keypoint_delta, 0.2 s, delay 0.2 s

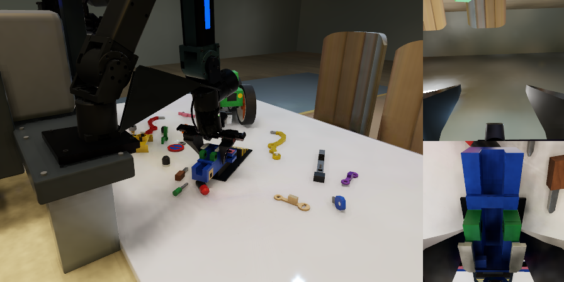R 3 332 710, 11 97 21, -91 1 42, 51. L -290 25 1027, 79 3 62, -62 -3 79, 85. Camera 383, 0 37 93, 100 0 0

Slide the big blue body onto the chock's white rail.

R500502500502500494494500498 L500500500
